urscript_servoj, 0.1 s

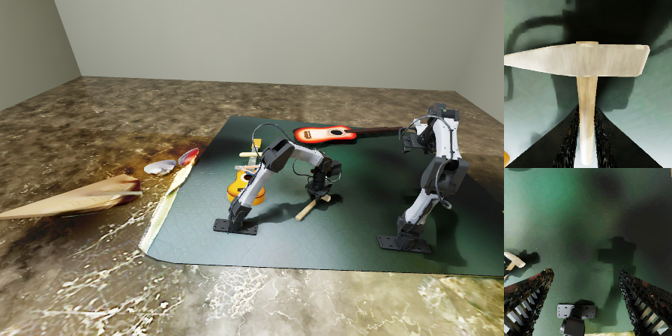R joints -12 76 98 -84 -5 -13, 275 -401 300, 47 -1 -88, 2 -100 2, 94. L joints -61 125 97 -62 0 -26, 205 -3 23, 1 0 -100, -58 -82 0, 21. Camera -812 170 914, 81 11 -57, 14 -99 0
servoj([-0.2170, 1.3349, 1.7146, -1.4649, -0.0946, -0.2278]) # right
rq_move(0) # right
servoj([-1.0600, 2.1810, 1.6932, -1.0748, -0.0024, -0.4551]) # left
rq_move(197) # left

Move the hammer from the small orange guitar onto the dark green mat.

servoj([-1.0559, 2.2060, 1.7114, -1.0821, 0.0110, -0.4645]) # left
rq_move(255) # left
